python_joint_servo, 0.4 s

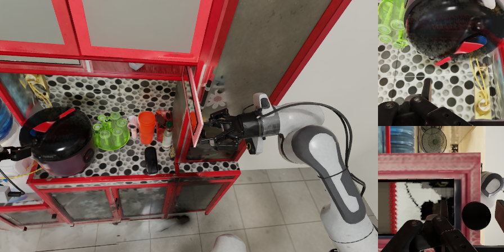R joints 68 -81 -53 -131 6 110 -63, 360 -186 582, 0 96 -29, -100 0 1, 53. L joints -15 -62 36 -157 26 144 5, 417 379 437, 70 -6 -71, 9 100 0, 88. Camera -2 -12 1095, 59 -21 -78, -13 -98 17
right.servo_j([1.182, -1.413, -0.930, -2.294, 0.111, 1.917, -1.093])
right.gripper.move(0.053)
left.servo_j([-0.267, -1.078, 0.625, -2.744, 0.458, 2.519, 0.091])
left.gripper.move(0.088)

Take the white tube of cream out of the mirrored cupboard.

right.servo_j([1.177, -1.422, -0.928, -2.294, 0.111, 1.913, -1.094])
right.gripper.move(0.054)
